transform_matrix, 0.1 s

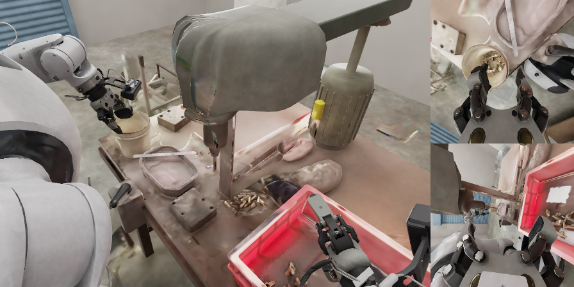R 326 -421 290, 64 71 -30, 11 -48 -87, 121. L 338 230 152, 32 -28 -91, -81 -58 -10, 56. Camera 13 -484 687, 55 53 -64, 69 -72 0
right matrix: 0.761 0.111 0.639 0.326 -0.524 -0.475 0.707 -0.421 0.382 -0.873 -0.304 0.290; gripper: 0.121
left matrix: 0.499 -0.806 0.318 0.338 -0.763 -0.583 -0.278 0.230 0.410 -0.104 -0.906 0.152; gripper: 0.056

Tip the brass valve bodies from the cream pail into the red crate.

right matrix: 0.761 0.111 0.640 0.326 -0.524 -0.476 0.706 -0.421 0.383 -0.872 -0.304 0.290
left matrix: 0.503 -0.807 0.311 0.337 -0.762 -0.583 -0.281 0.229 0.408 -0.096 -0.908 0.127; gripper: 0.055
